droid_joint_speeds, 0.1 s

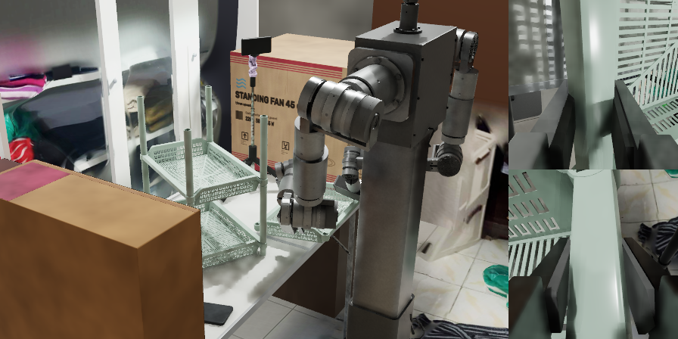R joints 93 -88 -105 -82 -46 87 109, 290 -462 60, 17 -73 -66, -98 -7 -18, 22. L joints -100 -109 152 -66 -16 62 -64, 343 -116 80, -2 -49 -87, 7 -87 49, 14. Camera -547 1565 1097, 50 -77 -39, -84 -54 0

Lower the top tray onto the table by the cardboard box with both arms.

[-0.01, 0.02, 0.02, 0.03, 0.05, -0.07, 0.08, 0.78, 0.00, 0.00, -0.01, 0.06, -0.01, -0.08, 0.06, 0.90]
